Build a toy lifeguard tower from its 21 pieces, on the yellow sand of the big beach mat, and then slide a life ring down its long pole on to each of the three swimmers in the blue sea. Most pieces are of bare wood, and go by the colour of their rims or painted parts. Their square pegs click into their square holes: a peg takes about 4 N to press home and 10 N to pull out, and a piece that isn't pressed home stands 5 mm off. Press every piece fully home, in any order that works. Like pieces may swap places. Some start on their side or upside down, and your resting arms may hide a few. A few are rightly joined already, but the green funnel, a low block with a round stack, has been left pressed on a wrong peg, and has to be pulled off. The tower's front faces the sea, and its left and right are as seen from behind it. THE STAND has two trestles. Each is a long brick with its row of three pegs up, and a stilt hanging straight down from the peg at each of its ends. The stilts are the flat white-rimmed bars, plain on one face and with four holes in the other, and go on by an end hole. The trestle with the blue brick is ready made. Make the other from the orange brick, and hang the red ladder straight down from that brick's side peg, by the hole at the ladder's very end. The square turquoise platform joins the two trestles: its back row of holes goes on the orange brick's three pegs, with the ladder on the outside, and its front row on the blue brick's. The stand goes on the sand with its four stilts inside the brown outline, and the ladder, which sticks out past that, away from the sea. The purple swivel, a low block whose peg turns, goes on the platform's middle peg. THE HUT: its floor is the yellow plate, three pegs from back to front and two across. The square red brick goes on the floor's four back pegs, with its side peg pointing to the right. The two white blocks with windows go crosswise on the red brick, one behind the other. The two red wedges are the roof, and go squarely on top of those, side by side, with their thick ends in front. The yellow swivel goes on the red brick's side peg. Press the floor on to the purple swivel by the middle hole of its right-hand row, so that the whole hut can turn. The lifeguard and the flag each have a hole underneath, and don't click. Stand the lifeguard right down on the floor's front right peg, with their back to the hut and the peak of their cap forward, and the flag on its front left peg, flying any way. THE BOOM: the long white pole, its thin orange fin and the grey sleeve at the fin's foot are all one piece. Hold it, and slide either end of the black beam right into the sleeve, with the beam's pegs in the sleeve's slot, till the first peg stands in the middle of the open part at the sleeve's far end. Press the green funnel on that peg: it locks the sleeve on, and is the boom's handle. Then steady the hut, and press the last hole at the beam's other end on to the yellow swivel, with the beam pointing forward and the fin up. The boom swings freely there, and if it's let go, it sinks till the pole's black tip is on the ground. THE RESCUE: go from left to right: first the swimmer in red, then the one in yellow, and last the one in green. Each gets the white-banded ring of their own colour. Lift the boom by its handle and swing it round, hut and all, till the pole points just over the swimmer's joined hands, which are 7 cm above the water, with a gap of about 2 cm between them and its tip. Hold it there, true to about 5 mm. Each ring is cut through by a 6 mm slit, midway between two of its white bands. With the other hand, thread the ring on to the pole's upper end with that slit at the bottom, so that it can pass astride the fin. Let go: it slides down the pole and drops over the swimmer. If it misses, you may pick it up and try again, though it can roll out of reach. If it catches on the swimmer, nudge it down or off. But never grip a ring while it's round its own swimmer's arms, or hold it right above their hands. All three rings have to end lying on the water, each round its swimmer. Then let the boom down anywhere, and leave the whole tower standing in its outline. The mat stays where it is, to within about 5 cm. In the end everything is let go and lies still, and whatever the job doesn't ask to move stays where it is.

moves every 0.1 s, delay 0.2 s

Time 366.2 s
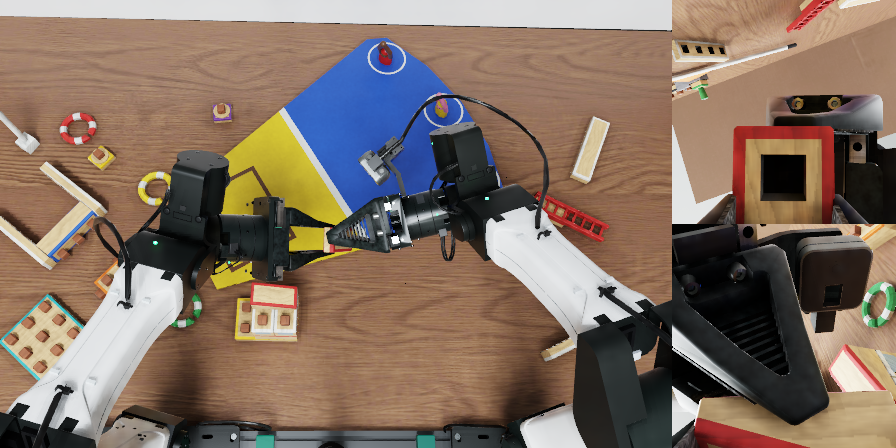C569 R501676313404521484514592536063 L503677315592538512502465594031

R500502496496498501460
R500502496496498501490
R500502496496498501490
R500502496496498501490
R500502497497498501490
R500502497497498501490
R500502497497498501490
R500502497497498502490
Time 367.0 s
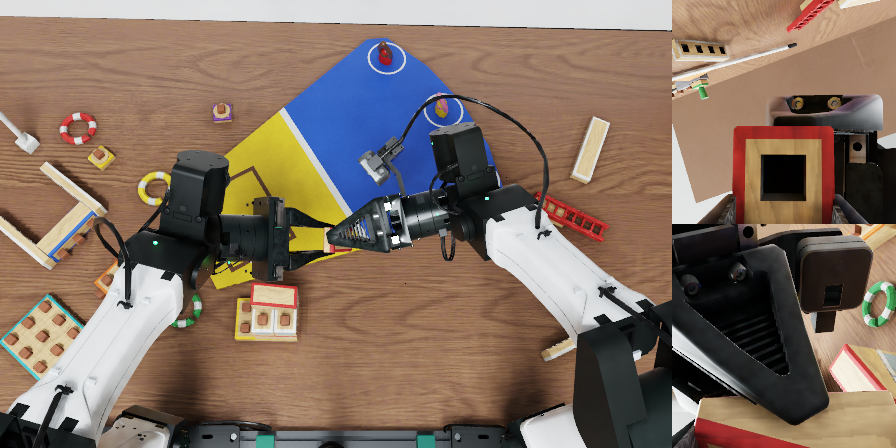C569 R501676313404521484514592536063 L503677314592538512502465594031

R500502498498498502490
R500502497497498501490 L500500500501500500518
R500502497497498501490 L500500500501500500518
R500502498498498502490 L500500500501500500515
L499504499
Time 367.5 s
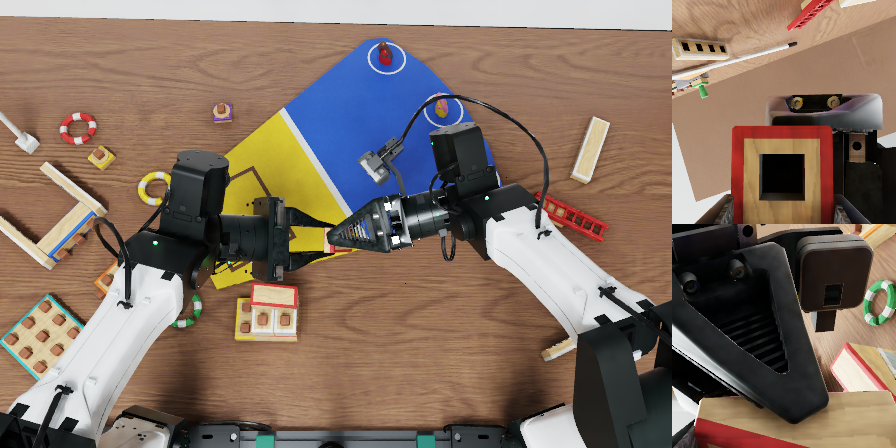C569 R501676312404521483514593534063 L503676315592537512502464593039

L494497501501499501500
L490490503502498500500
R497498502503498502490 L483490501
R494495504506499501490 L478492499501499501500
R485496502516496497490 L466494503501496502500
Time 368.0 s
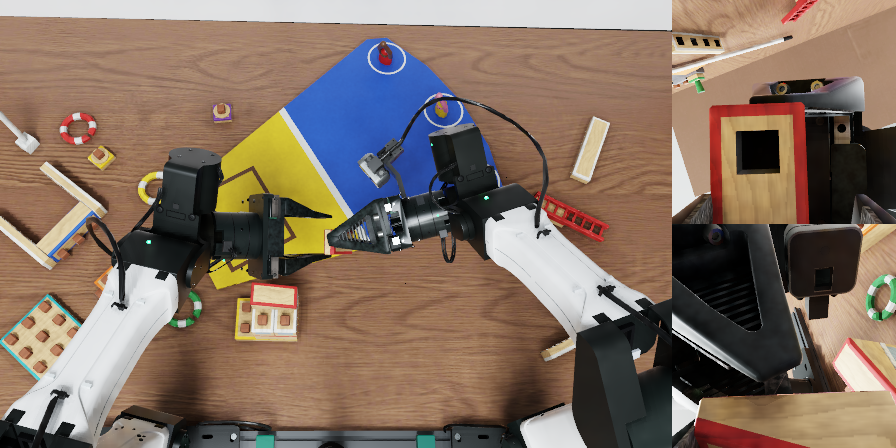C569 R501676312404520482513593534063 L501674315593536513501464593047

R477497501526494493490 L459497505501493502500
R470498499540489489490 L447500514503486502500
R468500500550486486490 L438501521504480502500
R470500498557481485490 L429502522503475502500
R474501498559478485490 L425502519500473501500
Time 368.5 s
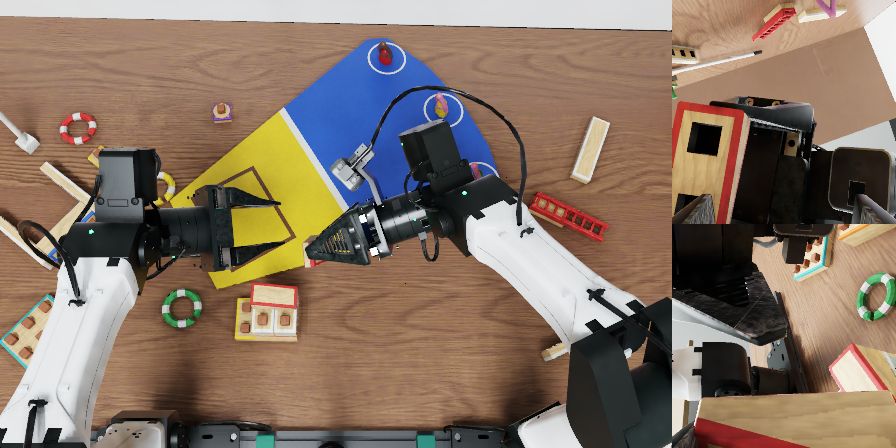C569 R493676308408532477516583554063 L483672320589536526487466593047

R480500498559474486490 L429503511499474501500
R485499498558472486490 L434504506498476500500
R490501498556469485490 L456504501498484500500
R493503498554467485490 L475504499497491500500
R495509499552464485490 L492504498497497500500
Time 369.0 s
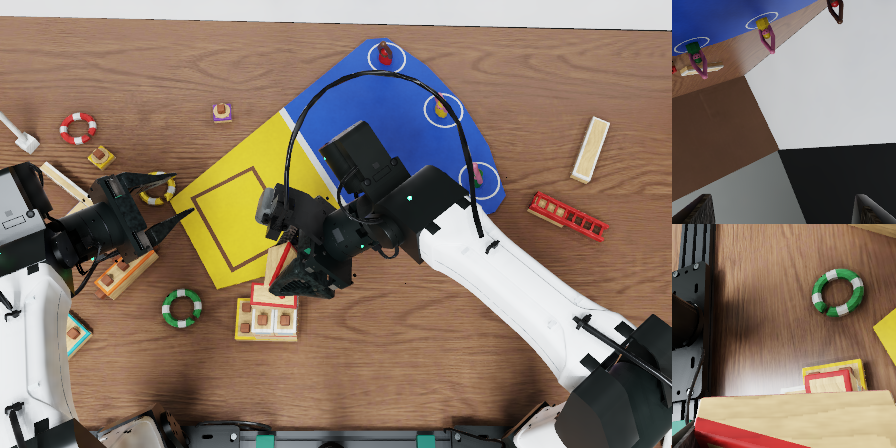C569 R483676301427565478500532595063 L452671329572536559453462580047

R497514500550463484490 L498505499
R499515501548461483490 L500506499
R501514502547460482490 L500506498
R501509503545459482490 L500506499
R502506504544458481490 L501506499
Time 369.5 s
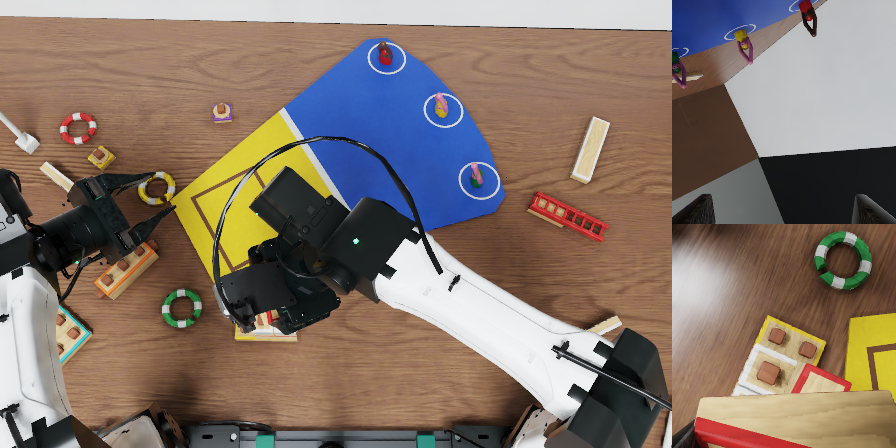C569 R481682294452587491452483586063 L448671329569536563449462577047

R503503504542458480490 L501506499
R504502504541457479490 L501506499497500499500
R504503506536461479490 L501506499497500499500
R504504508531466479490 L501506499497500499500
R504510511522477482490 L501506499497500499500
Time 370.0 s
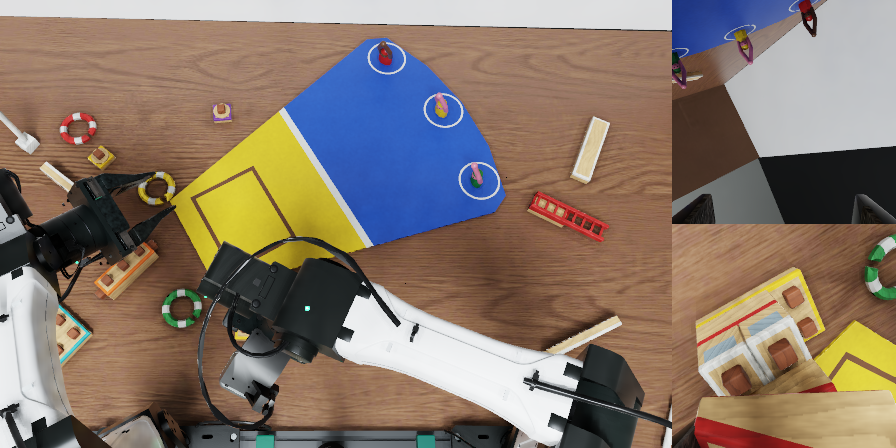C569 R480686289474596512409472532063 L447671329569536563449462577047

R502514513515486485490 L500506499497499499500
R501513513509493489490 L500506499497499499500
R500512511506497492490 L500506499497499499500
R499504508505499496490 L500506499
R499498507505500498490 L500506499
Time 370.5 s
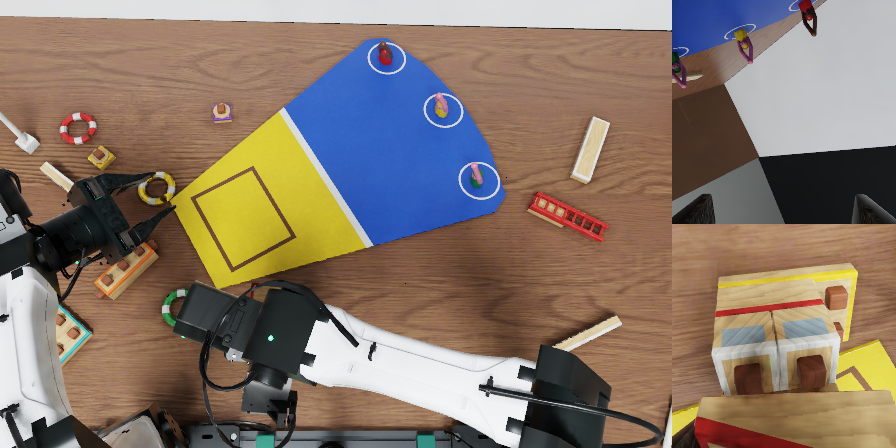C569 R481694289490597523401489502063 L448671329569536563449462577047

R499495507505500499490 L500506499
R499495507504501499490 L500506499
R499495507504501499490 L501506499
R498495507504501500490 L501505499
R498494507504501500490 L501505499
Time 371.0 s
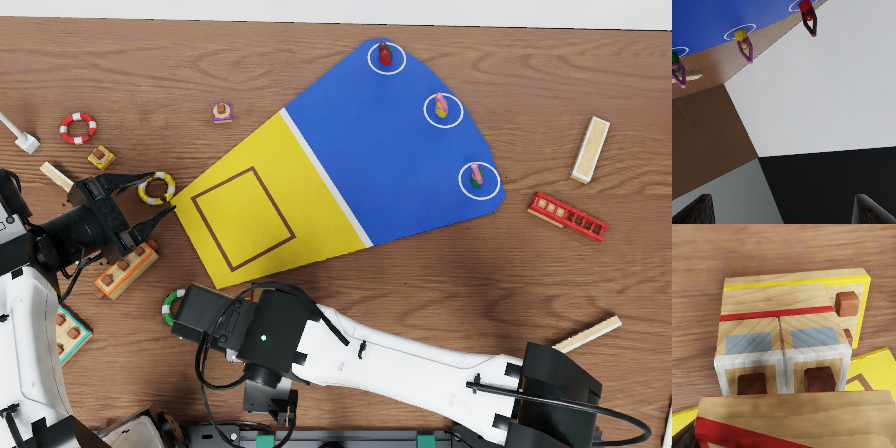C569 R481695289492597523400492501063 L447671329569536563449462577047

R498494507504501500490 L501505498
R498494507504501500490 L501505498
R498494507504501500490 L501504499
R499494507504501500490 L501504499
R499494507504501500490 L501505498
R498494506504501500490 L501505498
R498495505503501500490 L501504499
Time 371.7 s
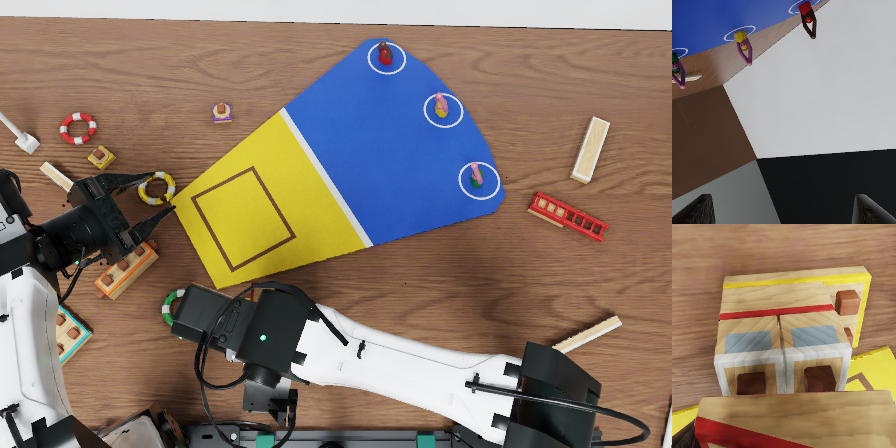C569 R481695290492597524400492501063 L447671329569536563449463577047

R498495505503501500490 L501504498
R498496505 L501504499
R498496504 L501504499
R498495504 L501504498
R498495504 L501504498
R498495504 L501504499
R498496504 L501504499
R498496504 L501504498
R498496504 L501505498
R498496504 L501504499
R498496504 L501504499
R499496504 L501504498
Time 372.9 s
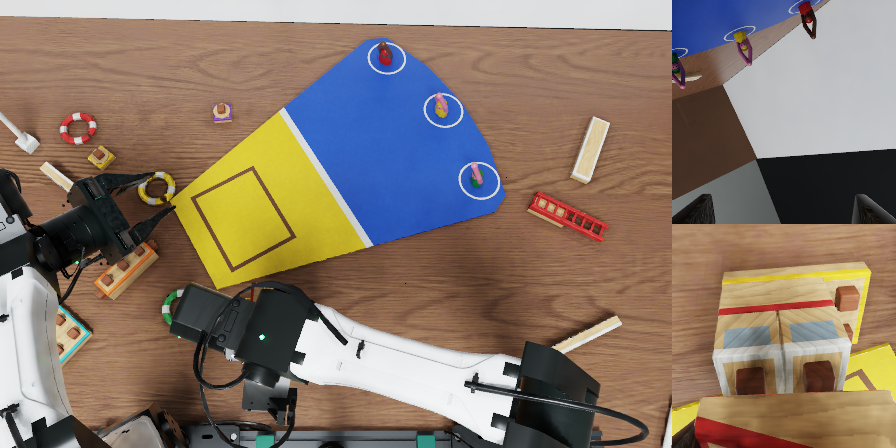C569 R481695290492597525400492501063 L447671329569536563449463577047

R499497503 L501504499
R499497503 L501504499
R500501504501500499490 L501504499
R500505504499500498490 L501505498
R501507506499500497490 L501504498
R500507508499501497490 L501504498
R500506509 L501504499
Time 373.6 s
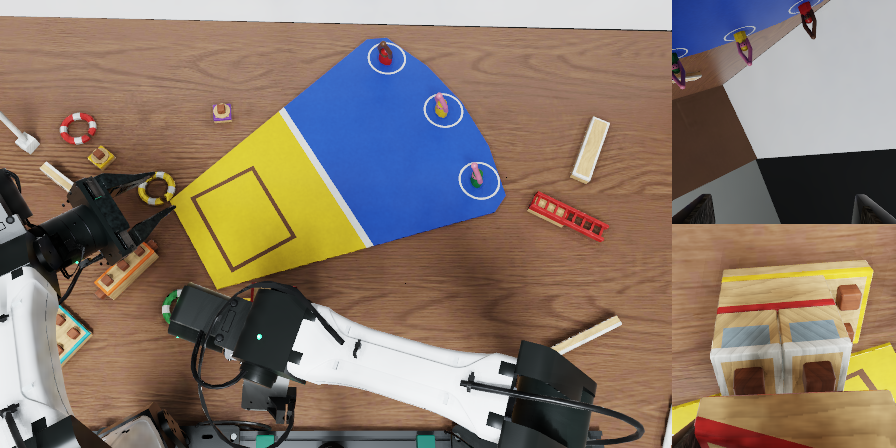C569 R481696290494597525400493500063 L447671329569536563448463577047

R500505510499501498490 L501504499
R502502510 L501504499
R500500508 L501504499
R501498507 L501504498
R500498506 L501504499
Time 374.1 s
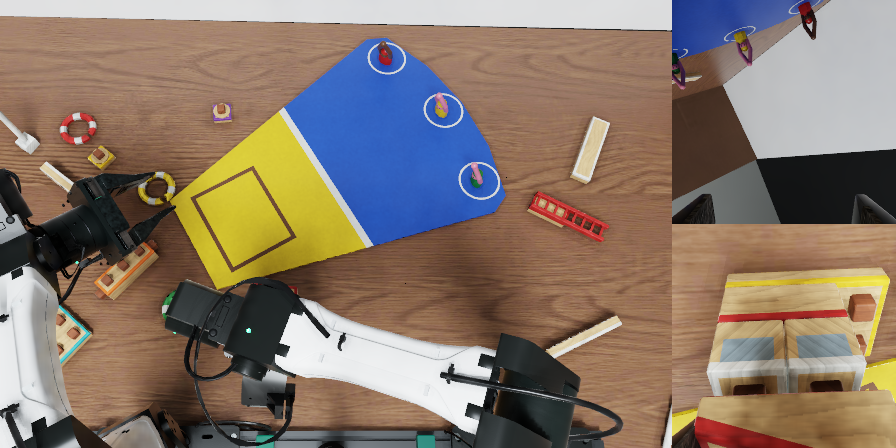C569 R481699291497597524400497500063 L447671329569536563448463577047

R501498506 L501503499
R501498506 L501502499
R501498506 L501502499
R501498506 L501502499
R501498506 L501502499
R501499505 L501502499
R500500503
